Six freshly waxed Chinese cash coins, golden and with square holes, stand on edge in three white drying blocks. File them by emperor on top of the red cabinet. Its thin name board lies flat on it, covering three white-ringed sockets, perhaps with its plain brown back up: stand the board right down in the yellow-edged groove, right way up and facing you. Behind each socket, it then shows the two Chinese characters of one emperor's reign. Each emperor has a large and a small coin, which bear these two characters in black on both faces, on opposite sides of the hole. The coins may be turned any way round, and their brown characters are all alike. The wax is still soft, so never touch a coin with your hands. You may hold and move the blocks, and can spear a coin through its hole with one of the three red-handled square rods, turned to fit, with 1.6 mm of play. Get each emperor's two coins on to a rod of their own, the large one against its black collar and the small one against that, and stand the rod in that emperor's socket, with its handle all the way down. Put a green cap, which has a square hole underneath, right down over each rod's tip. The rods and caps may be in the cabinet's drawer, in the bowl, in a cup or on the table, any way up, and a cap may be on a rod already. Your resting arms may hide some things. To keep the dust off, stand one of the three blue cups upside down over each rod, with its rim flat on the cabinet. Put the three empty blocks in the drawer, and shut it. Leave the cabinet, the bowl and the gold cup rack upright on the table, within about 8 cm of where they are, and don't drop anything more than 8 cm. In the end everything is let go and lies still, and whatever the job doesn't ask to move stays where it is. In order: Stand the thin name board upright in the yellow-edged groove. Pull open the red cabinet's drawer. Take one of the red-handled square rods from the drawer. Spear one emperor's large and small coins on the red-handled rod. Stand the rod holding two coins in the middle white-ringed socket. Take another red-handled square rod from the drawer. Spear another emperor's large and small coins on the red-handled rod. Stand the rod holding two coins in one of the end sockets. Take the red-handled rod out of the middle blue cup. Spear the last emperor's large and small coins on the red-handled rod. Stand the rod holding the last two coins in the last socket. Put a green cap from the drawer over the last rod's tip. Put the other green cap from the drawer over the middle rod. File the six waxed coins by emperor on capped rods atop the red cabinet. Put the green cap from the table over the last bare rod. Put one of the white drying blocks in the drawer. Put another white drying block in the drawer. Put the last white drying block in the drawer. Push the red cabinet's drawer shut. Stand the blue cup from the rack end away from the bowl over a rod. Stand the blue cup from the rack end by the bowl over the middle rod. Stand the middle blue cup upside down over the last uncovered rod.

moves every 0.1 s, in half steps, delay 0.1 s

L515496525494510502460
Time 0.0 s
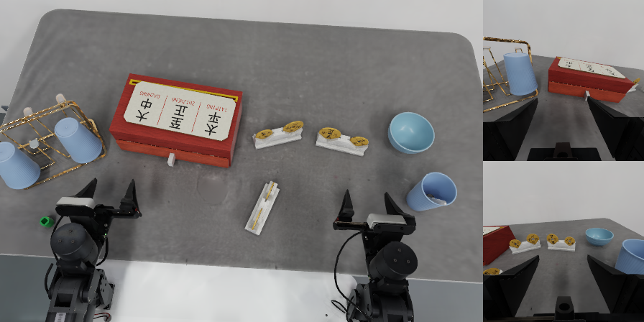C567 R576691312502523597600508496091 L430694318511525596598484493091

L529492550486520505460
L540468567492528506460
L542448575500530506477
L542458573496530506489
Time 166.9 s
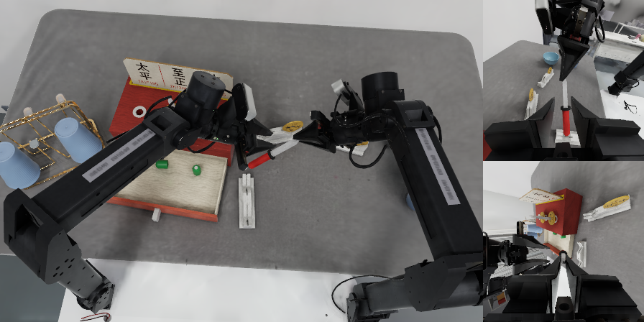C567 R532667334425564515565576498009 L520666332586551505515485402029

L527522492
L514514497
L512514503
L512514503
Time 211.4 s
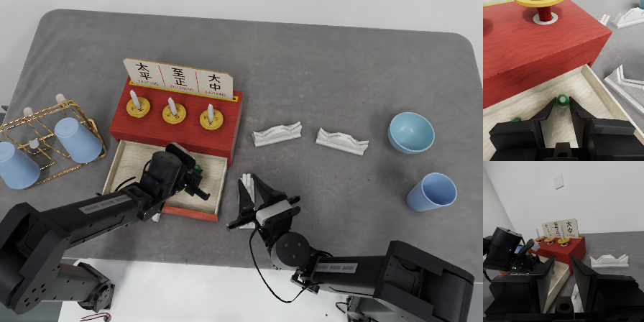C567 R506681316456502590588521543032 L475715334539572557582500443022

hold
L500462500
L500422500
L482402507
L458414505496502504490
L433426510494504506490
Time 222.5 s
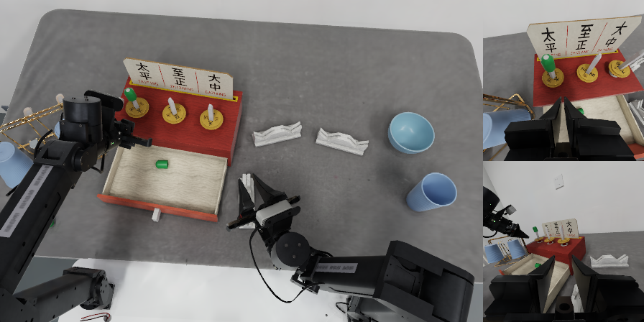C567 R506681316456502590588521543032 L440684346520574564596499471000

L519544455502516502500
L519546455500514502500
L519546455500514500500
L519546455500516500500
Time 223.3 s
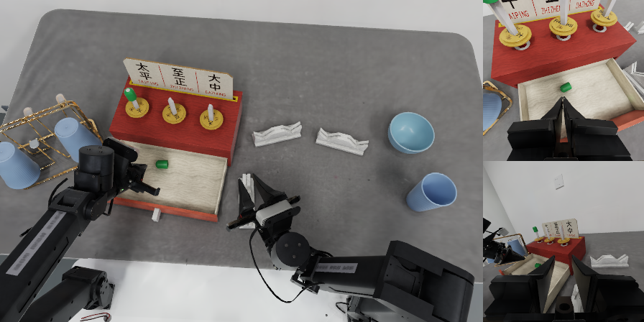C567 R506681316456502590588521543032 L446702328529575559590500456000

L511524479502510500500
L512528475500510500500
L511516485500506500500
L510512499
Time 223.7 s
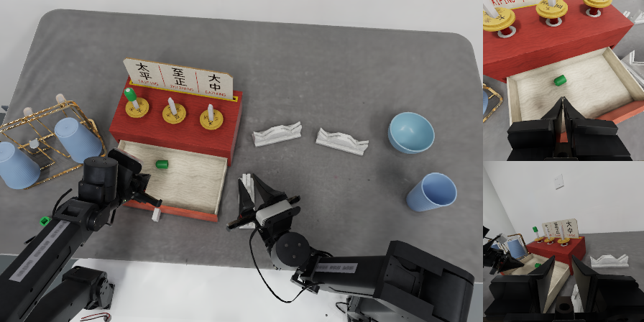C567 R506681316456502590588521543032 L447706325531576557588500452000

L510514507
L507516508
L507514508
L508512506
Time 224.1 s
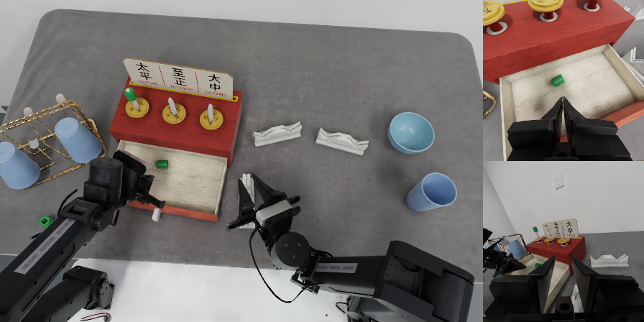C567 R506681316456502590588521543032 L448709326531576557587501452000

L508514506502502498500
L506514506
L506508504
L506502502
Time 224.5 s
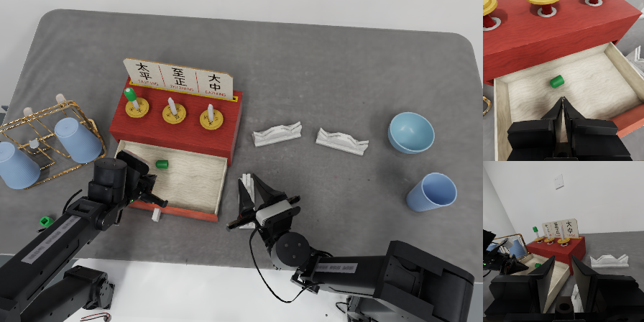C567 R506681316456502590588521543032 L449711327531575558587501451000

L504500500
hold
hold
L504500498
hold
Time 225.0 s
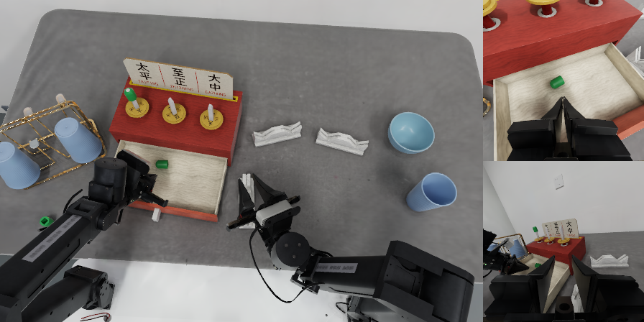C567 R506681316456502590588521543032 L449711327532575558587501451000

hold
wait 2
L509518511
L519534523
L516532527
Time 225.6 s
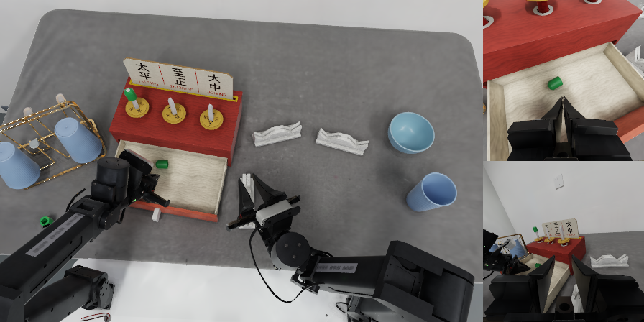C567 R506681316456502590588521543032 L451715328533576556586500450000

L512522527
L509510523
L509502521
L509496521
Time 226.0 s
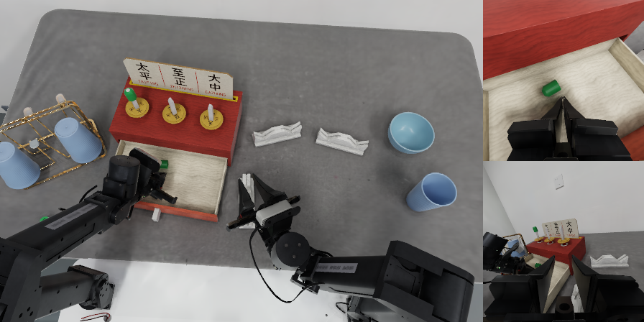C567 R506681316456502590588521543032 L454718332533575557587500450000

L507498518
L503498520
L501498520
L499496522
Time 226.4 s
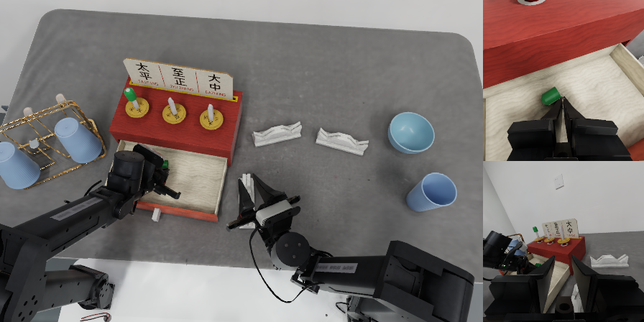C567 R506681316456502590588521543032 L455718335533575557587500450000

L497498522
L493498518
L493496516
L492484498
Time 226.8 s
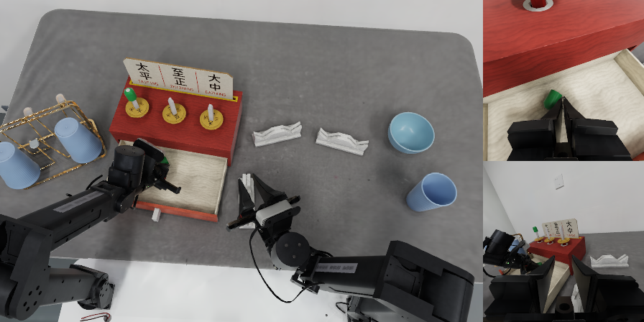C567 R506681316456502590588521543032 L455718338533575558587500451000

L489474477
L482472471498502502539
L472480472496502502539
L473488480496502502528
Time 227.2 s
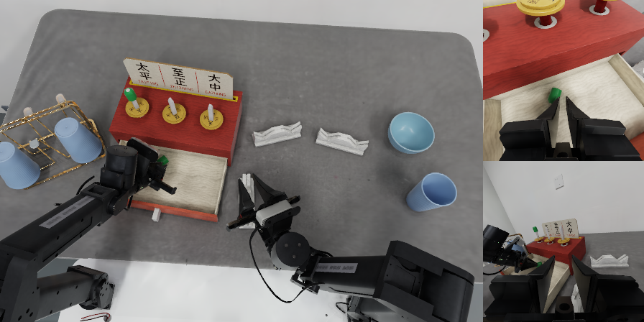C567 R506681316456502590588521543032 L452712335533574558587500451029

L481494489498502502509
L484498493
L484496495
L486496495
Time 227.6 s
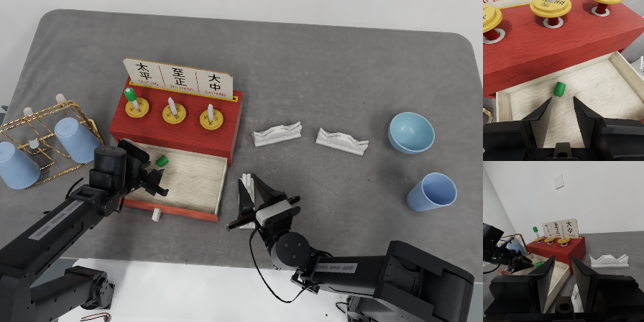C567 R506681316456502590588521543032 L449710333533575558587500451038

L486494495
L490496497
L496498500
hold
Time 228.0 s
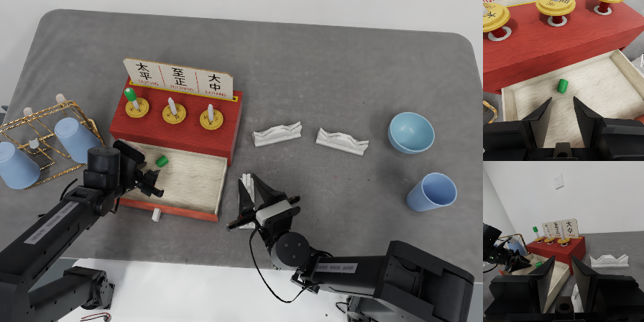C567 R506681316456502590588521543032 L447710333533575557587500450038

hold
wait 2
L501506510498514502500
L505516518498526504500
L509522521498530504500
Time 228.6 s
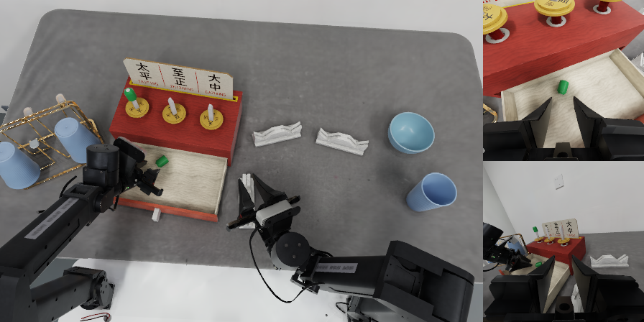C567 R506681316456502590588521543032 L447711335536576554583500444038

L511522519500526502500
L509514513502516500500
L509510511502508500500
L509510511
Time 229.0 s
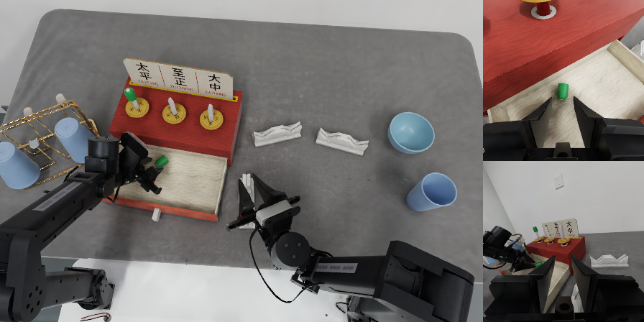C567 R506681316456502590588521543032 L448715337541577549576500435038

L507512510
L507512508
L506508508
L506508508
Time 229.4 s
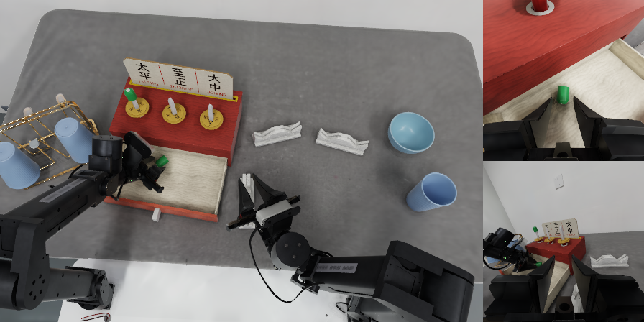C567 R506681316456502590588521543032 L450717339542576549575500434038

L504510508
L502506506500500500469
L500502504500500500469
L502502502500500500482
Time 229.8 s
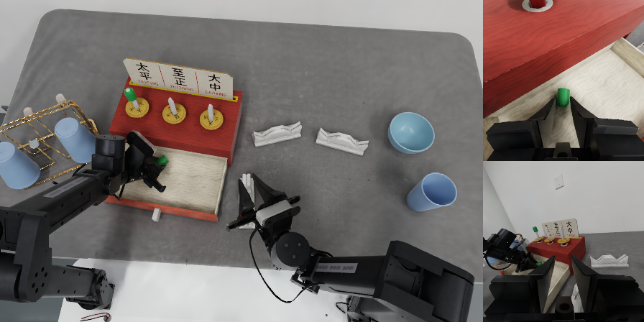C567 R506681316456502590588521543032 L450718340542576549575500434023

L502502500498500500485
L500502500500498500485
L500502500500498500485
hold
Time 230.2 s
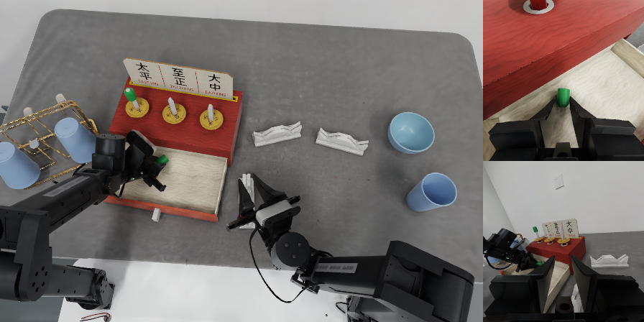C567 R506681316456502590588521543032 L450718340542576549575501434023

hold
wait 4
L499462490
L497422482
L499396486502508506490
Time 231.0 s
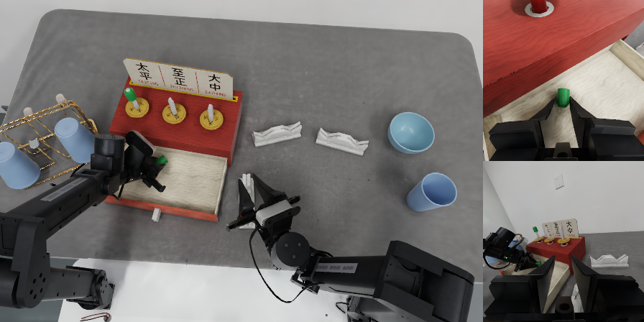C567 R506681316456502590588521543032 L450708339542576550576502435023

L501398490503514512490
L502406494505522522490
L504408500508528529490
L504422504510532531490
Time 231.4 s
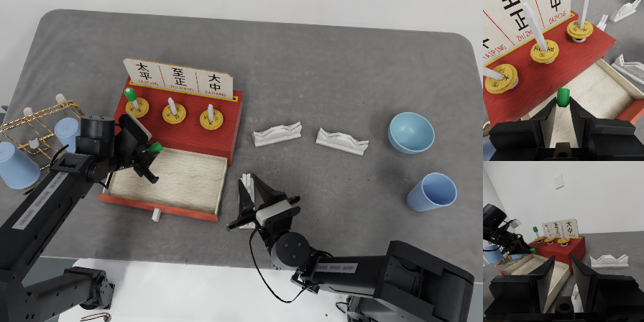C567 R506681316456502590588521543032 L451689340538578549565515425023

L504438504512532531490
L504460504512532531490
L504472506512532531490
L503476510512532531490
